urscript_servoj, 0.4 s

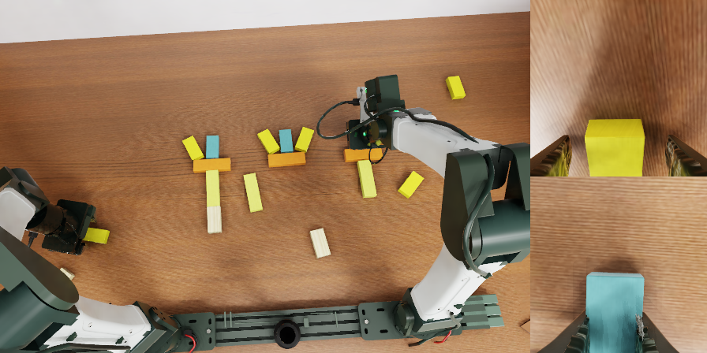R joints 5 112 65 -21 1 4, 418 -214 14, 38 1 -93, 2 -100 0, 28. L joints 41 103 57 -45 0 -37, 218 433 13, -1 -2 -100, 98 -21 0, 58. Camera 54 31 787, 33 -1 -94, -6 -100 -1
servoj([0.0870, 1.9609, 1.1263, -0.3594, 0.0206, 0.0672]) # right
rq_move(177) # right
servoj([0.7073, 1.7937, 0.9919, -0.7891, 0.0003, -0.6453]) # left
rq_move(98) # left

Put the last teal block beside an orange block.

servoj([0.0865, 1.9544, 1.1323, -0.3666, 0.0206, 0.0758]) # right
rq_move(141) # right
servoj([0.7198, 1.7793, 0.9938, -0.7783, -0.0074, -0.6504]) # left
rq_move(198) # left
